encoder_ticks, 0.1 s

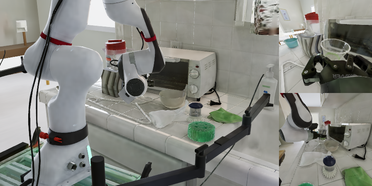R joints 4 20 -4 -144 148 117 10, 589 101 90, 85 47 -24, 48 -87 0, 80. Camera -646 -658 529, 81 50 -32, 52 -85 -1
2095,2271,2001,409,3728,3379,2165,80

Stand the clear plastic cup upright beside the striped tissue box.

2111,2187,2008,339,3652,3383,2184,80
